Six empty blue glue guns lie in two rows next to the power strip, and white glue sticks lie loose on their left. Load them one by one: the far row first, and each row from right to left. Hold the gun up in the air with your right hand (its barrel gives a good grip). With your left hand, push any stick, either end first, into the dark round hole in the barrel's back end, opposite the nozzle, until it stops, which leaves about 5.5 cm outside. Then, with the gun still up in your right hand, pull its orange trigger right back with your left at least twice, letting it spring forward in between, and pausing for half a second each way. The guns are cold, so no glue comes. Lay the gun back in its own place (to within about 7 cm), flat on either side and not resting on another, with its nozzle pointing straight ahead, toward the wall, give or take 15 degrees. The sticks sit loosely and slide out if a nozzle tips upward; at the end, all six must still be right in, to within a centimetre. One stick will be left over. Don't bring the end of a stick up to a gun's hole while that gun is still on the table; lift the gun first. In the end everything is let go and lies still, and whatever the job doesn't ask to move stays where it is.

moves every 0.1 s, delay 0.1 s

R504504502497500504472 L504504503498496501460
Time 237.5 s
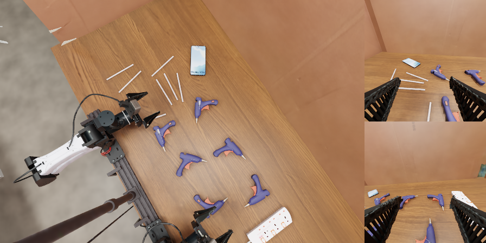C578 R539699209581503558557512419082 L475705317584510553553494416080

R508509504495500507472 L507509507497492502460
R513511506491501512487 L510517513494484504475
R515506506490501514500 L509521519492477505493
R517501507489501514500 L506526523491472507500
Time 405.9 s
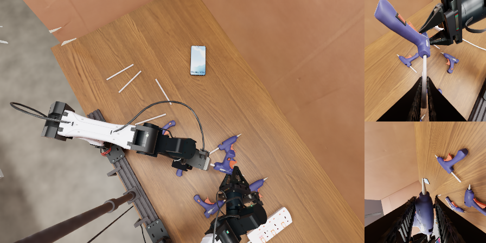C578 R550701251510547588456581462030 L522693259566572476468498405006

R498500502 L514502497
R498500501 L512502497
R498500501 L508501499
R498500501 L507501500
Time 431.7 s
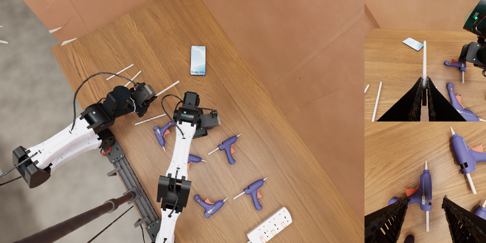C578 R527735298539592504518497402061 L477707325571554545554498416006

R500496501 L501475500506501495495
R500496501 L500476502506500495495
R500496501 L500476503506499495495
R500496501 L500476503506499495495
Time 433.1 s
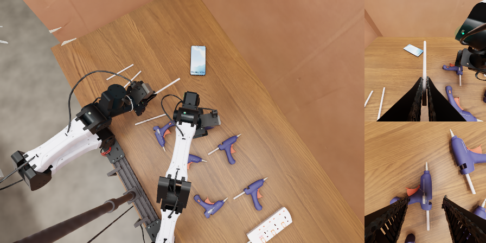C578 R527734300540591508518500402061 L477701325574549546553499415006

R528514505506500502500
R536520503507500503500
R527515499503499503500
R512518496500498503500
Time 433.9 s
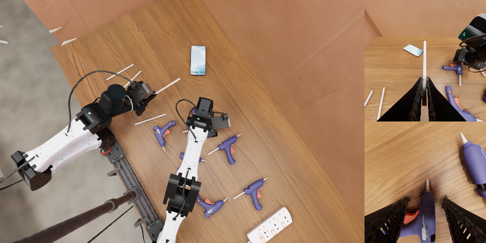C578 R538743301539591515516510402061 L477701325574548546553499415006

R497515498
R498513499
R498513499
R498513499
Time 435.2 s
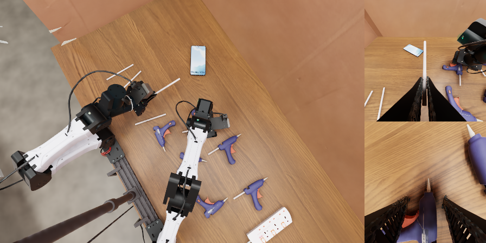C578 R538745302538591517518510402040 L477701325574548546553499415006

R499511498498500501460
R499510498498500501470
R499510498498500501470
R499510498498500501470
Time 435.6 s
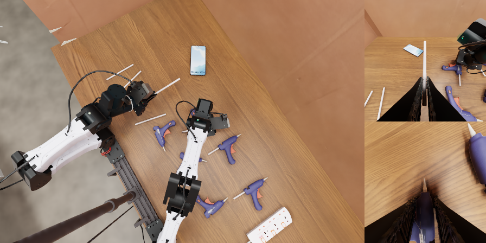C578 R538745302538591516518510402030 L477701325574548546553499415006

R499502498
R499494498
R499479498
R500464500
R502464505
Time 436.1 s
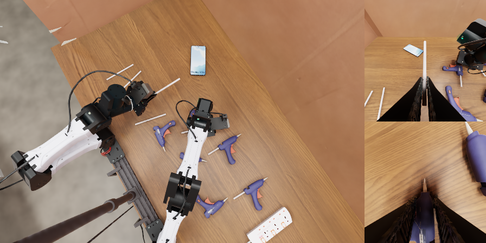C578 R536745298535593510517504402030 L477701325574548546553499415006

R504468512506500497490
R503475509506500497490
R503478506505500498490
R504478506505500498490
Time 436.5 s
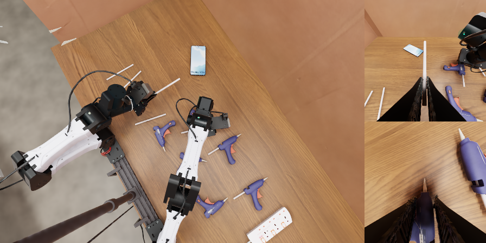C578 R537742300536593511518505402030 L477701325574548546553499415006

R504478506505500498490
R503479506505500498490
R503479506504500498490
R502479506504500498490
R502482505504500498490
R502487502503501498490
R502491500
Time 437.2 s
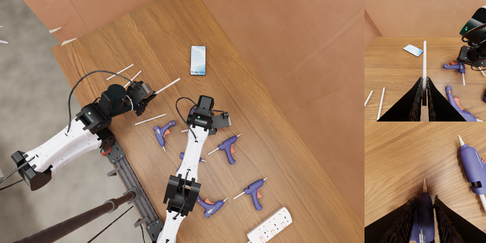C578 R537738301536592514518508402030 L477701325574548546553499415006

R501496499
hold
R501504498
R501504498
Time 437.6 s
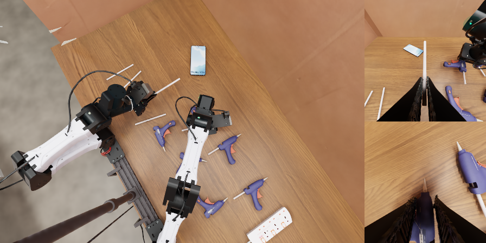C578 R538736302537591516518510402030 L477701325574548546553499415006

R500505497
R499505498
R499504498
R500503498
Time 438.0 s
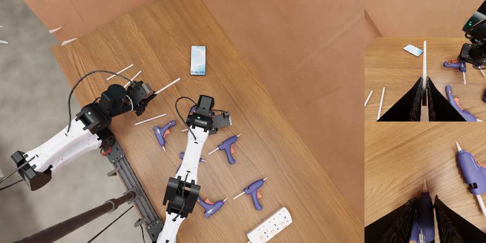C578 R538736301538591515518509402030 L477701325574548546553499415006

R500503499
R499502499
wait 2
R500502507499496501490
R500503514499492501490
R501504528501486501490
R500513536500481502490
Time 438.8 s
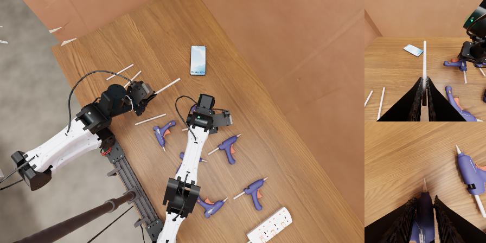C578 R539732307538590521523512404030 L477701325574548546553499415006

R498524537498477502490
R496528538499475502490
R495533527499480502490
R494537517498486502490
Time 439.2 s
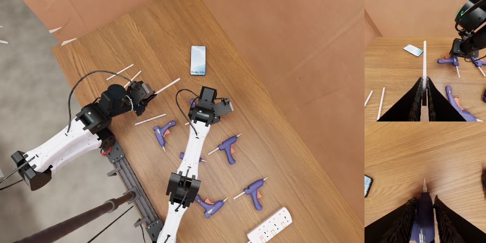C578 R539735316535589528540513409030 L477701325574548546553499415006

R495535508496491503490
R495536502493494504490
R495533502494495504490
R497526504497496503490
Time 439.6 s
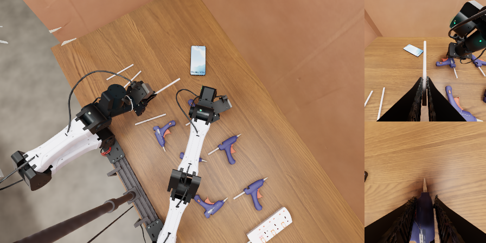C578 R538741317533591526544510411030 L477701325574548546553499415006

R497521504499497503490
R497519504499497503490
R497519503499497503490
R497519503499497503490
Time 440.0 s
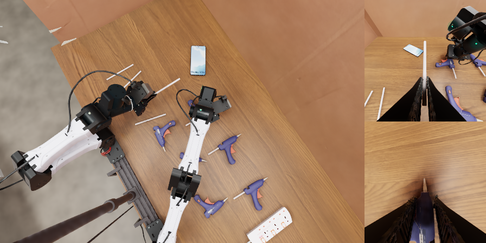C578 R538742318532591527544511411030 L477701325574548546553499415006

R497519502499497503532
R497520501498497503532
R496521499497497503526
R496520498497497503500
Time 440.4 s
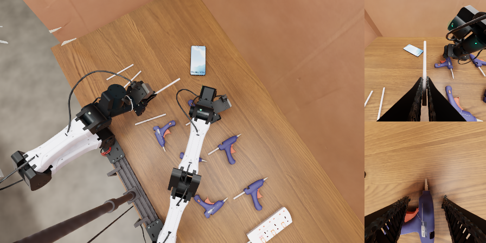C578 R538742319532590529545512411061 L477701325574548546553499415006

R497520498497498503500
R498519497497498502500
R499515497497499501500
R505503501500500500500
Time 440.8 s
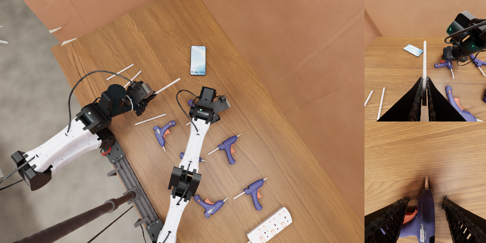C578 R537745319530591528547511412062 L477701325574548546553499415006

R509495504503500499500
R511473506506501498500
R512451506509501496500
R508442502509500496500
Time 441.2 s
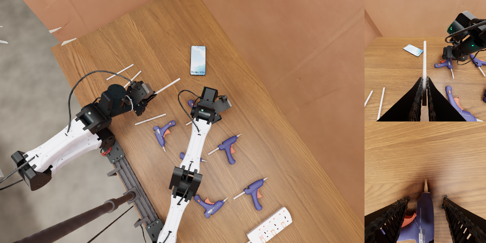C578 R540745318530591528546512412062 L477701325574548546553499415006

R504434500510500496500
R502437486509499497500
R501445474507499498500
R501457464503498499500
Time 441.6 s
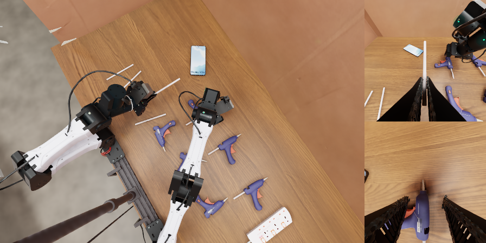C578 R540737312530590531547514413062 L477701325574548546553499415006

R501466461501498499500
R499471461501497500500
R498471460501497500500
R499468476503498499500
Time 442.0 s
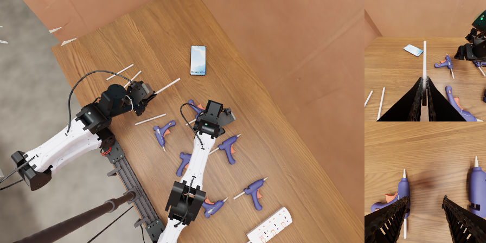C578 R540737298527593526548510413062 L477701325574548546553499415006

R500467477504498499500
R499470472504497499500
R498473462502497499500
R501471476504498498500
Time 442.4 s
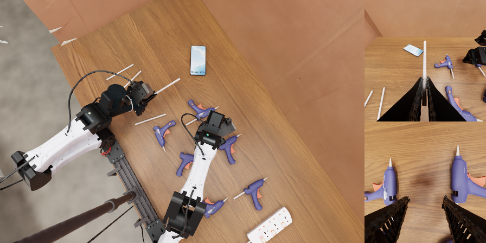C578 R539736287525594523550508414062 L477701325574548546553499415006

R500472477504498498500
R499475472504497498500
R498477462502497499500
R501475475503498498500
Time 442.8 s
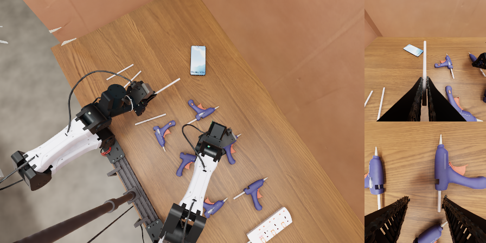C578 R539735274523595521551506414062 L477701325574548546553499415006

R501475477504498498500
R499478471503497499500
R498480462502497499500
R501478476503498498500
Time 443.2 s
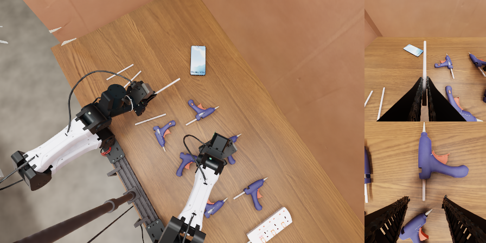C578 R538735264521596519552505415062 L477701325574548546553499415006

R500479477503497498500
R498482471502497499500
R498484461501497499500
R500482474503497498500
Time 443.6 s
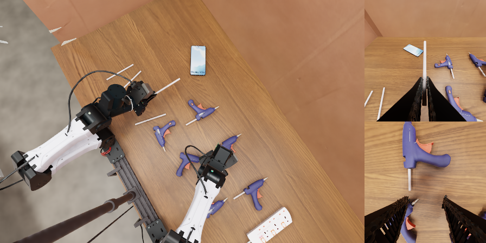C578 R538734253520597517553504416062 L477701325574548546553499415006

R499483474502497498500
R497485469501496499500
R497486461500497499500
R499486474502497499500
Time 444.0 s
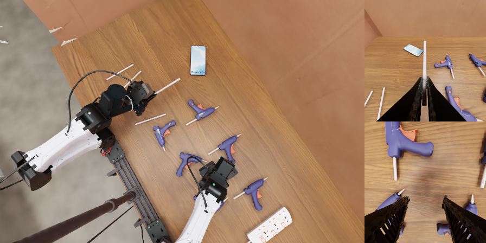C578 R538734242518597514555502416062 L477701325574548546553499415006

R498486474502496499500
R497489469501496499500
R496489460500496499500
R498488474501496498500
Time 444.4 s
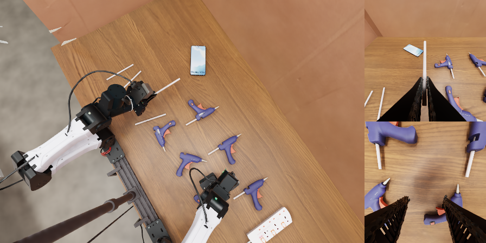C578 R537733231516598512556501417062 L477701325574548546553499415006

R498489475501496498500
R497491474500496499500
R497491471500497499500
R498490477501496498500
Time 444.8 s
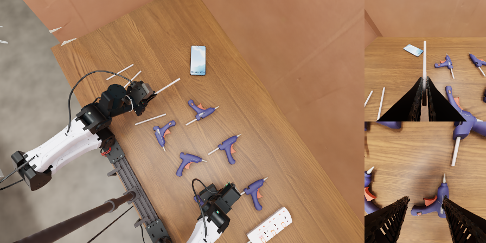C578 R537733221515598510557500418062 L477701325574548546553499415006

R498490484502496498500
R497491487502497498500
R498492489502497498500
R498492489501498498500
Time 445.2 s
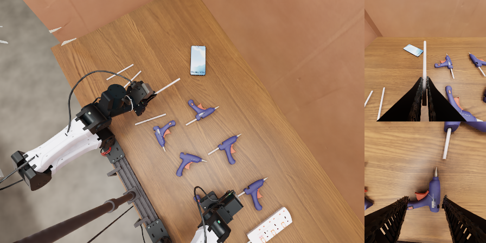C578 R537733216514599510559499419062 L477701325574548546553499415006

R498492491501498498500
R498491492502498498500
R498491492502499498500
R498492491502499498500
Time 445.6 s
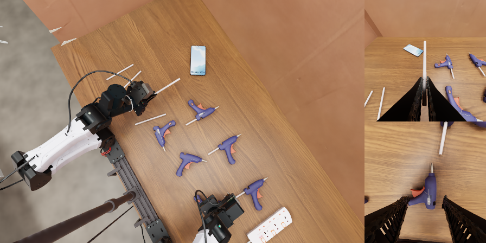C578 R537733212514599509560499420062 L477701325574548546553499415006

R498492494502499498500
R498492497502499498500
R498492500502499498500
R498492500503500498500
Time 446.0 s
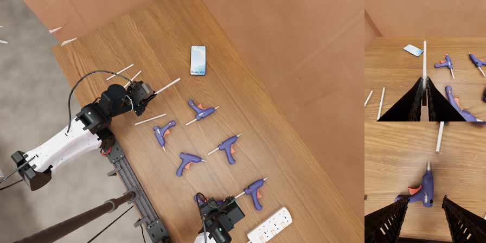C578 R537733211513599508560499420062 L477701325574548546553499415006

R498492500503500498500
R499493500502500498500
R499497500
hold
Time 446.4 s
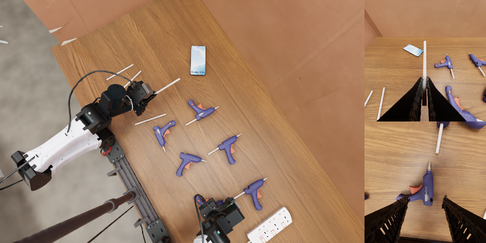C578 R537731211515598511560499420062 L477701325574548546553499415006

hold
hold
hold
R507506504
R514513508
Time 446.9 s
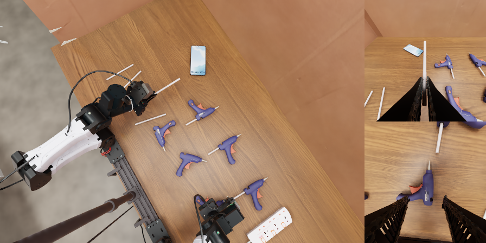C578 R537731211516598511560499420062 L477701325574548546553499415006

R520525511
R522534511499501501500
R515525507
R506524502
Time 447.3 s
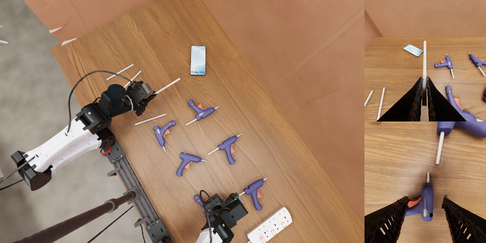C578 R543739215516598511560499420062 L477701325574548546553499415006

R503524500
R501524498
R498520497498501503500
R500514498
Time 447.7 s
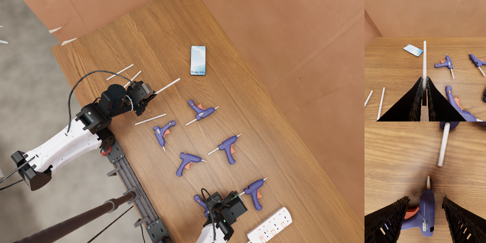C578 R543744215516598512560499420062 L477701325574548546553499415006

R501512499
R501512498
R500512498
R500511498
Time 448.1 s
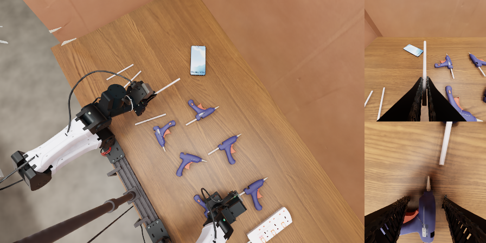C578 R543746215516598512560499420062 L477701325574548546553499415006

R500511499
R500510499
R500510498
R499510498
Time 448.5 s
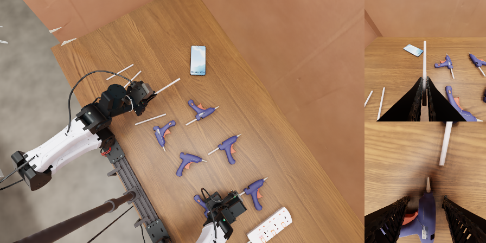C578 R544746215517598512560500420062 L477701325574548546553499415006

R499510498
R499510498
R499510497
R499510497498501502460
R499510497498501502460
R499510494496501501460
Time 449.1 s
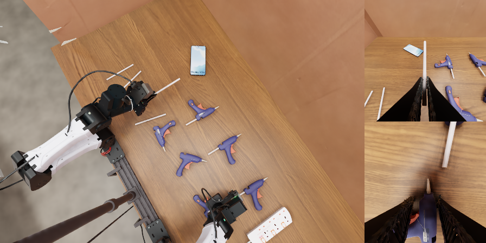C578 R544746217516598516560503420030 L477701325574548546553499415006

R499509492495501501470
R499509492495501501470
R499509492495501501470
R499501492495501501490
R499493492495501501490
R500478493495501500490
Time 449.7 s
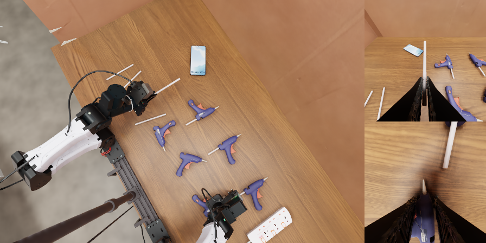C578 R543746216515598514560503420030 L477701325574548546553499415006

R503464496497501499490
R511464503501501495490
R519469510504500491490
R516478509504500492490
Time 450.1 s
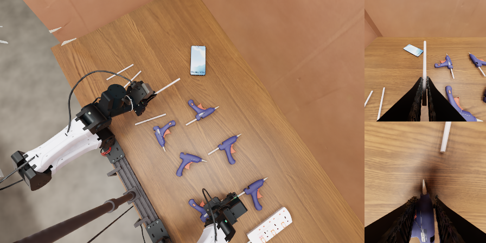C578 R540742213510599509560501420030 L477701325574548546553499415006

R512483506502500494490
R512484506503500494490
R512483506503500494490
R511485506503500495490
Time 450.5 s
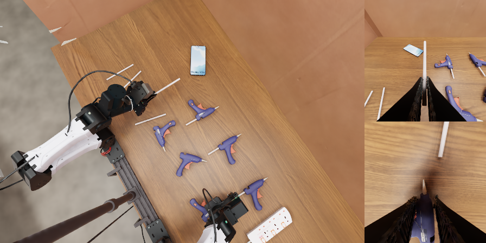C578 R542739214513599510560500420030 L477701325574548546553499415006

R508490504501500497490
R503497501
hold
hold
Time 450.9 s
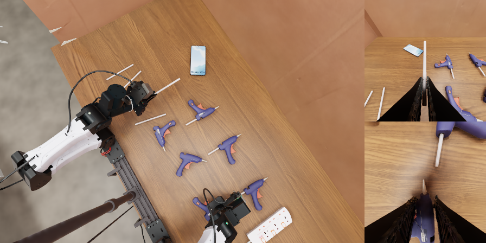C578 R544737215515598511560500420030 L477701325574548546553499415006

hold
R500492502503503501490 L501494498
R500483504506506503490 L501488496500502500495
R502476511511511504490 L504484487501505500495
R505473518516515505490 L508481477502509499495
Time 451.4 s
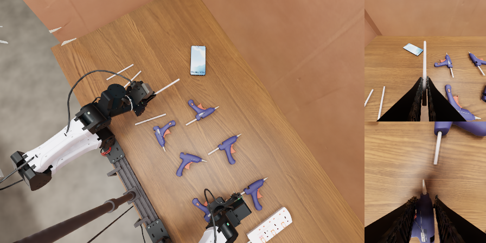C578 R544734215514598512557502418030 L477699324574550545552499415006

R503475523519517507490 L511483466501513500495
R501476525520519509490 L511484463501514500495
R500476527521520510490 L511485462501514500495
R501475528522520510490 L510486461501513500495
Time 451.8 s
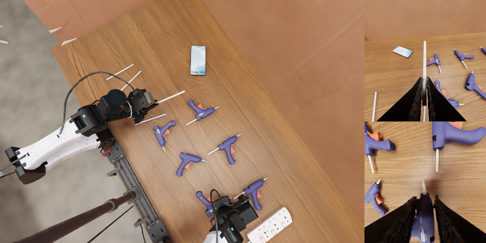C578 R546727220512596525542518411030 L481696310581551530535499406006

R501475528522521511490 L509487462501512500495
R501474528522521511490 L509487463501511500495
R502473529522521511490 L508487464501511500495
R502472529523520511490 L509487464500511501495
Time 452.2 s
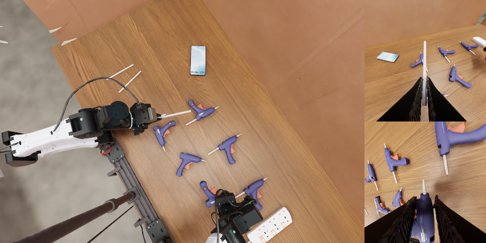C578 R547720227511591540522537410030 L484692295585551514516500401006

R502472529523520511490 L509489465500510502495
R502472529523520511490 L510491465500510502495
R501471528522520512490 L510493465500510502495
R500472527522520513490 L511492464500511502495
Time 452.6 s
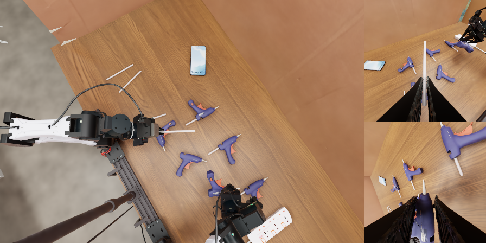C578 R550713234516582555501555417030 L487689281585552499498500400006

R499474527521519513490 L513493465500510502495
R496477526520516513490 L513494469500509502495
R492484520516512512490 L512495477500507501495
R492488517514511512490 L512495481500506500495
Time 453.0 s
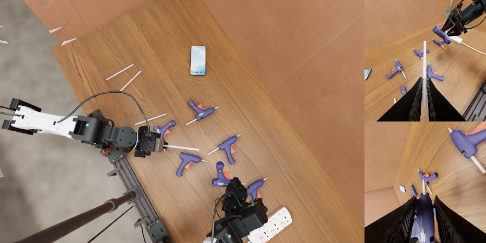C578 R553703242523571567482571431030 L491688270582555487484500401006

R491492515512509512490 L511496483500505499495
R490496513510508511490 L511497483499505500495
R490499511509507510490 L509497485499505500495
R490501509507504509490 L507496489500504499495
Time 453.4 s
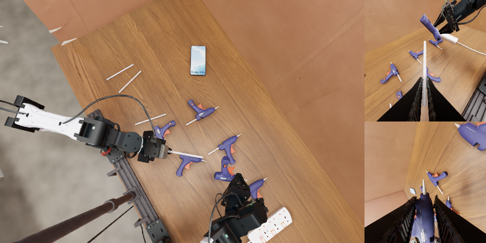C578 R553700245526565571473576441030 L494688266581556484481500402006

R491502507506504508490 L506496489500504499495
R491502508505503507490 L506496489500504499495
R491501509505503506490 L508497488500504499495
R492501508505503506490 L507498488500505499495
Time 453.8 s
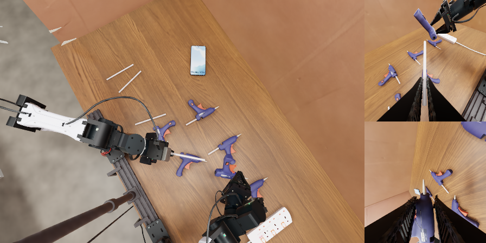C578 R553698247527563573468577445030 L496688265581556483479500402006

R493501507505503505490 L506498489499505499495
R493504504503502505490 L504497491499504499495
R492506503502501504490 L503496492500503499495
R492507502501500504490 L502496494
